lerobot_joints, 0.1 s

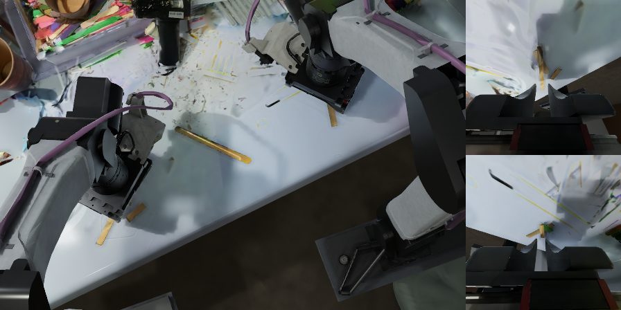R joints 6 95 54 -51 0 -36, 233 -227 23, -2 -1 -100, 67 -74 -1, 18. L joints -23 88 49 -52 0 23, 189 168 26, -3 1 -100, -71 -70 1, 27. Camera -1 -1 853, 24 -4 -97, -33 -94 -4
{"right_j1.pos": 6.0, "right_j2.pos": 94.6, "right_j3.pos": 54.4, "right_j4.pos": -51.2, "right_j5.pos": 0.2, "right_j6.pos": -36.0, "right_grip.pos": 21, "left_j1.pos": -22.6, "left_j2.pos": 88.2, "left_j3.pos": 48.6, "left_j4.pos": -52.2, "left_j5.pos": -0.1, "left_j6.pos": 23.2, "left_grip.pos": 31}

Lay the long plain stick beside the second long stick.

{"right_j1.pos": 6.0, "right_j2.pos": 94.3, "right_j3.pos": 54.4, "right_j4.pos": -51.3, "right_j5.pos": 0.3, "right_j6.pos": -35.9, "right_grip.pos": 20, "left_j1.pos": -22.4, "left_j2.pos": 87.5, "left_j3.pos": 47.7, "left_j4.pos": -50.9, "left_j5.pos": -0.1, "left_j6.pos": 22.8, "left_grip.pos": 30}
